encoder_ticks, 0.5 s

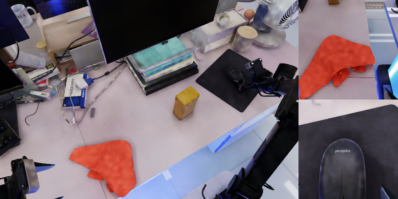R joints -60 122 78 -7 -46 -42, 354 -667 40, 81 1 -59, -1 -100 -3, 86. L joints -3 89 77 -71 54 85, 283 152 204, -2 -82 -57, -100 2 1, 87. Camera 82 -22 764, 45 -26 -85, -50 -87 0
1360,3441,2932,1971,1523,1574,86,2019,3066,2919,1239,2661,3020,87

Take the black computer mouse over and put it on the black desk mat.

1309,3353,2943,1833,1488,1507,87,2019,3066,2919,1239,2661,3020,87
